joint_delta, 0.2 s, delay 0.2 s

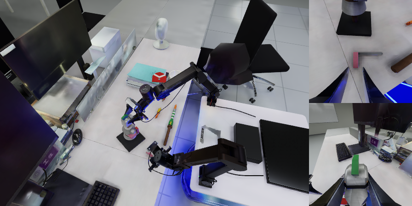R joints 41 128 110 4 -18 -5, 476 163 216, 50 82 -27, 85 -52 -1, 44. L joints 3 73 24 1 22 25, 305 254 41, 61 -34 -71, -48 -87 0, 32. Camera 201 627 1023, 16 -60 -79, -97 -26 0

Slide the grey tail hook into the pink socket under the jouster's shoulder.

R499510526470505497456 L470602507610480474499
